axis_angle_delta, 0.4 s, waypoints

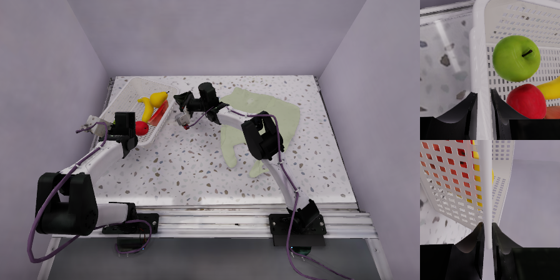R 520 170 107, 22 94 -24, 11 22 97, 9. L 319 386 109, 49 68 -55, 87 -36 33, 14. Camera -119 13 850, 50 0 -87, 0 -100 0

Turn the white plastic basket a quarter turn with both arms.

right position: -0.4 2.3 -0.7; rotation: -0.05 0.05 1.00 12.1; gripper: 0.0
left position: -2.8 -0.7 -0.5; rotation: 0.06 0.21 0.98 10.7; gripper: 0.0
